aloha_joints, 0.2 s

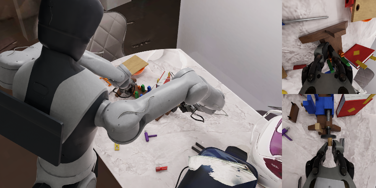R joints 17 -64 -85 -60 -20 -30 -47, 506 -251 86, 21 68 -70, 98 -15 15, 14. L joints 9 -80 20 -72 -121 21 58, 513 54 44, 50 10 -86, 83 -36 44, 0. Camera -613 -669 1398, 60 35 -72, 50 -87 0
[0.151, -1.403, 0.355, -1.258, -2.115, 0.369, 1.004, 0.00, 0.303, -1.111, -1.487, -1.052, -0.345, -0.516, -0.816, 0.12]

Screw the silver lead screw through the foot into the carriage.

[0.151, -1.403, 0.355, -1.258, -2.115, 0.369, 1.004, 0.00, 0.281, -1.120, -1.481, -1.022, -0.344, -0.529, -0.822, 0.00]
